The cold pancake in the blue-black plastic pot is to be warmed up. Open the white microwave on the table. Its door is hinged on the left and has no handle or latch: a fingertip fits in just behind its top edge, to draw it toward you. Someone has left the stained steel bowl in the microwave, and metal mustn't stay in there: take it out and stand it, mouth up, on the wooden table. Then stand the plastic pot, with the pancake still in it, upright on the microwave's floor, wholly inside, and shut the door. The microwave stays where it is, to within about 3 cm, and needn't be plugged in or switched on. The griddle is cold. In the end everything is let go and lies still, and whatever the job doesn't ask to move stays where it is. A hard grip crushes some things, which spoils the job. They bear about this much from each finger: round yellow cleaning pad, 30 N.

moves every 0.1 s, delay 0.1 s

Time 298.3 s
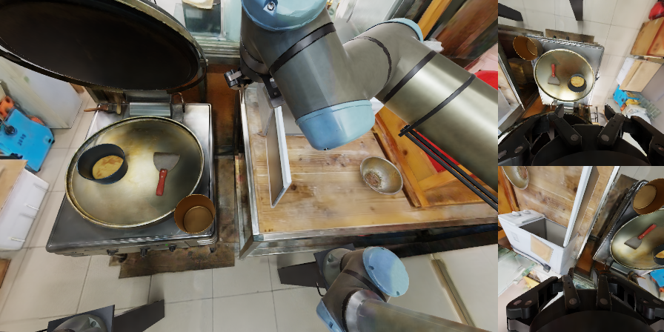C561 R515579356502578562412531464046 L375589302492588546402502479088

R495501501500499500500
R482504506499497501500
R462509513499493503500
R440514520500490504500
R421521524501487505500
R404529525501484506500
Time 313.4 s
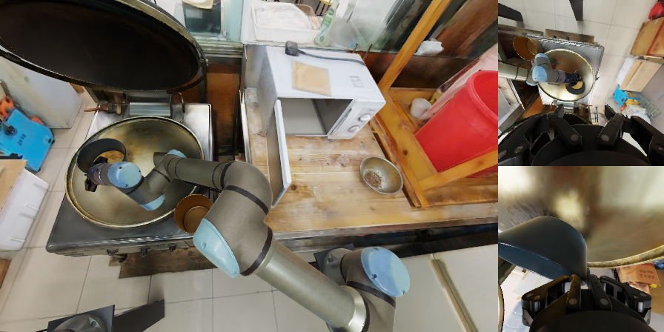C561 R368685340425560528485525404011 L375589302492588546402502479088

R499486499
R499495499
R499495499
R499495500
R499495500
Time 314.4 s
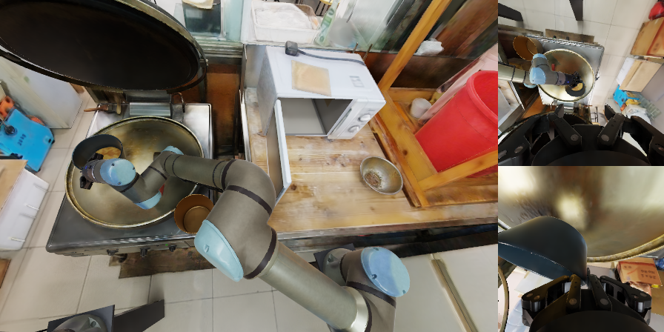C561 R368681340426560529484526405011 L375589302492588546402502479088

R510494500
R521487500
R538475501500502500490
R548468503500505500490
R555465503500508500490
R555464504500509500490
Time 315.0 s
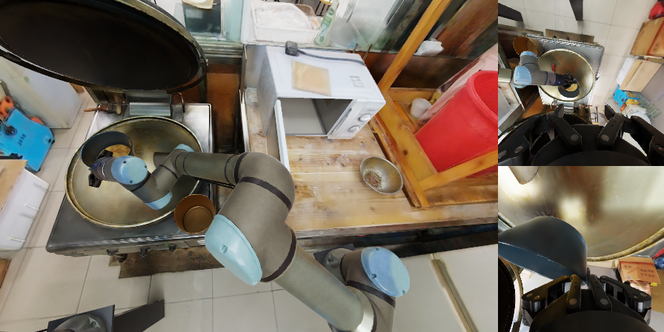C561 R384671339427561532480526406011 L375589302492588546402502479088

R555465504500509500490
R556465503500508500490
R556465503500508500490
R556464503500508500490
R555465503500508500490
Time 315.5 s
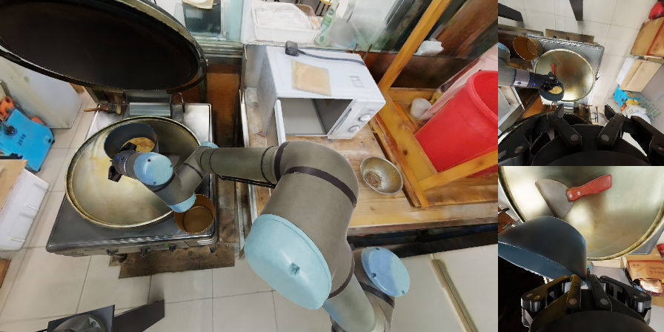C561 R410655340432561542467526409011 L375589302492588546402502479088

R555465503500508500490
R555465503500508500490
R555465503500508500490
R555466503500508500490
R555466503500508500490
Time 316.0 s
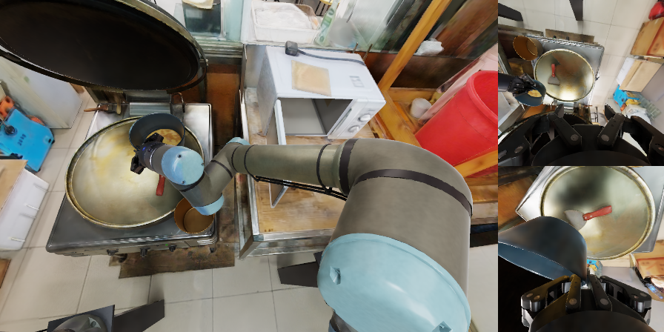C561 R435639341438560550456526414011 L375589302492588546402502479088

R556466503500509500490
R556466502500509500490
R556467502500508500490
R556466503500508500490
R556466503500508500490
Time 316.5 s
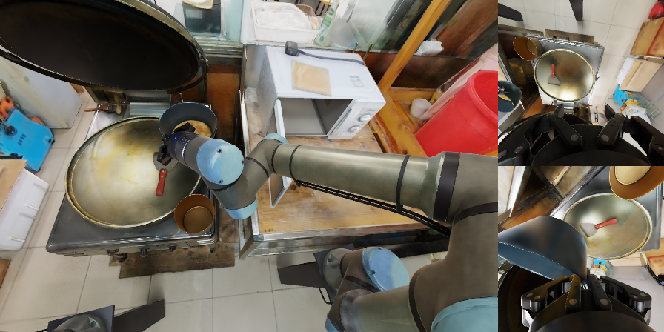C561 R460623341445560558446526420011 L375589302492588546402502479088

R555466503500509500490
R555467502500508500490
R555467502499508500490
R556466502499508500490
R555466502500508500490
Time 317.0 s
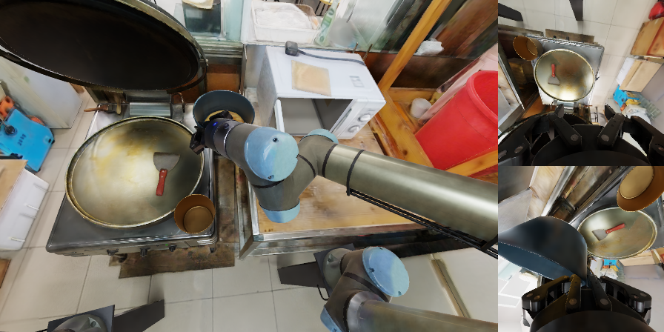C561 R485606342452560564436526428011 L375589302492588546402502479088

R555467502500508500490
R556467502500508499490
R556466502499508499490
R555467502500508500490
R555467503500508500490
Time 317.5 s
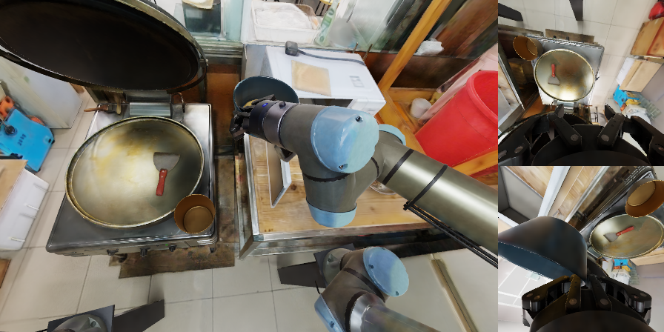C561 R511590342461560570427526437011 L375589302492588546402502479088

R555466503500508500490
R555466502500508500490
R555464502500508500490
R555465502500508500490
R555465502500508500490
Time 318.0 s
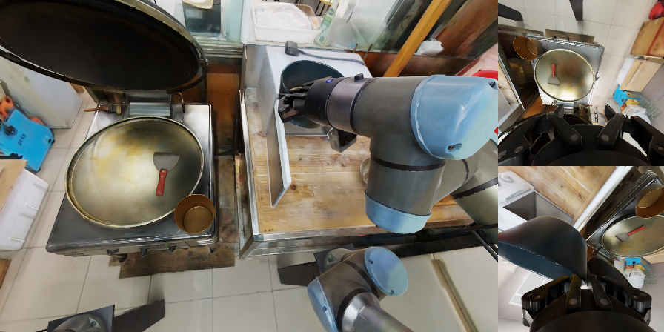C561 R536574343470560574419526447011 L375589302492588546402502479088

R535478502500505500490
R514490501
hold
hold
hold
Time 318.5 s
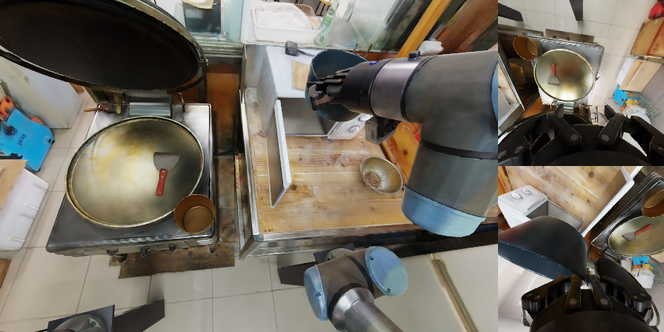C561 R545569343474560576417526450011 L375589302492588546402502479088

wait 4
R501504504500501500490
R504512514500503500490
R509526529500507500490
R515541541499510500490
R520555548499513500490
R527565550499515500490
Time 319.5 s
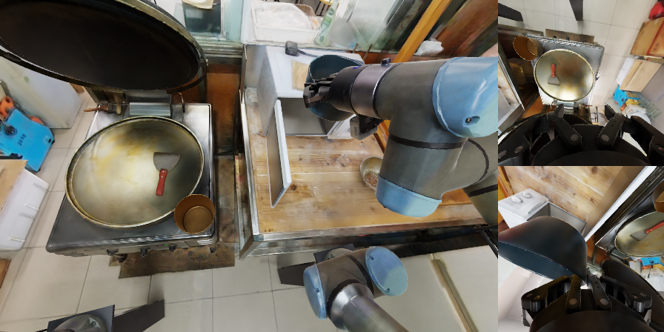C561 R551584359484560578411526462011 L375589302492588546402502479088

R532573548499517500490
R539577542499518500490
R542579533499518500490
R545577522500518500490
R544573512500517500490
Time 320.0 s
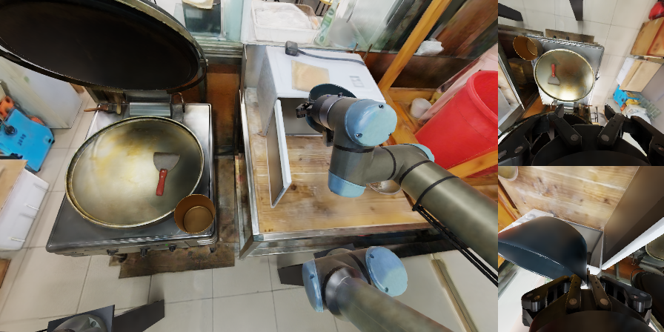C561 R569619375506561579404525488011 L375589302492588546402502479088

R543565503500516500490
R539556496500514500490
R533544492500512499490
R525533492500509499490
R515520494500506500490
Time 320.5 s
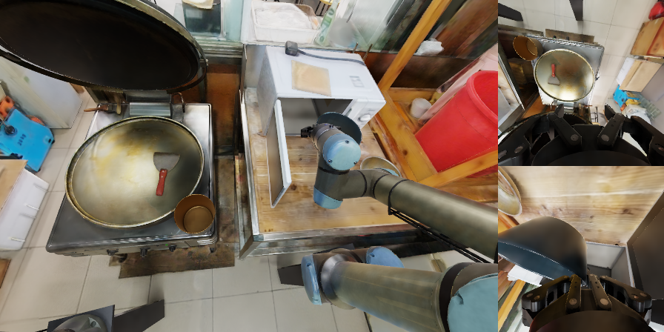C561 R583639374521561577404526506011 L375589302492588546402502479088

R507509496
R502502498
hold
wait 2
R497502507500498500490
R487507530499492500490
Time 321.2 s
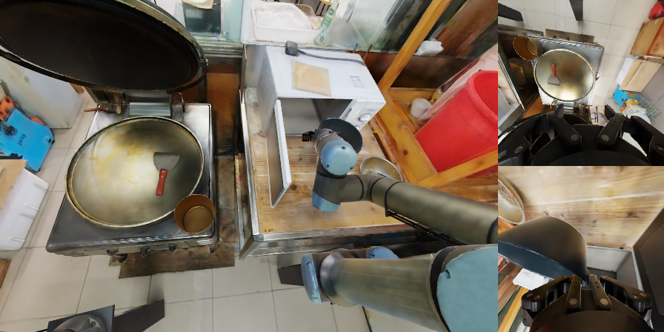C561 R585642373522561576404525508011 L375589302492588546402502479088

R475515560498484500490
R467524584497476500490
R466533594498472500490
R469539593500471500490
R474542582502473500490
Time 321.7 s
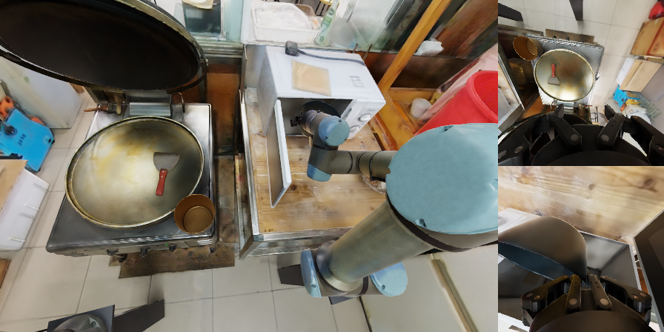C561 R570655412491563577408525469011 L375589302492588546402502479088

R481537564503478501490
R489526540503485501490
R496512518502493500490
R499503504
hold
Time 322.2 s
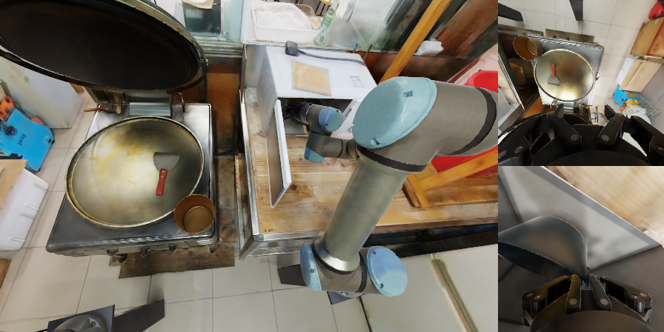C561 R567664425477560576415526454011 L375589302492588546402502479088

hold
hold
R499505500
R500511500
R500513500
R500511500
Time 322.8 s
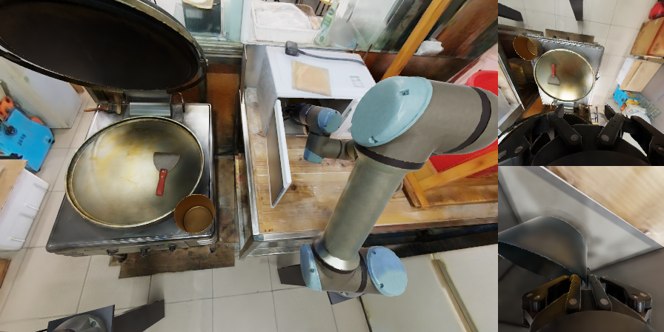C561 R566666425477560577415526454011 L375589302492588546402502479088

R500507500
R500506500
R500503500500500500529
R500502500500500500529
R500501500500500500529
